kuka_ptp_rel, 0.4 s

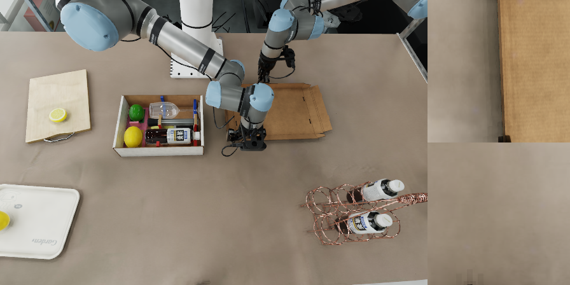R joints 26 -9 30 -69 106 73, 490 175 14, 1 -1 -100, -3 -100 1, 81. L joints -9 -89 -121 -106 -93 -172, 200 287 38, 7 0 -100, 100 -2 7, 4. Camera 855 -9 799, -43 7 -90, 6 100 5

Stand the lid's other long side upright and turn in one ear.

R: PTP_REL {A1 -1.00, A2 -2.49, A3 5.87, A4 -2.71, A5 -0.87, A6 2.88}
R: GRIP(80.4)
L: PTP_REL {A1 0.01, A2 0.03, A3 -0.01, A4 0.04, A5 -0.08, A6 -0.01}
L: GRIP(0.2)
